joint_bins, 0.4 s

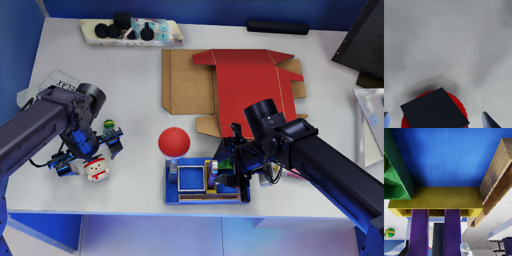R joints 22 95 60 -42 -32 115, 270 -94 89, -2 58 -82, -100 -2 1, 41. L joints -19 109 75 -60 4 -46, 304 188 34, -11 -7 -99, 46 -89 1, 79. Camera 6 4 868, 43 -5 -90, -1 -100 5

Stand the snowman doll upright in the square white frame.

128 128 128 128 127 128 68 128 128 127 129 128 128 114
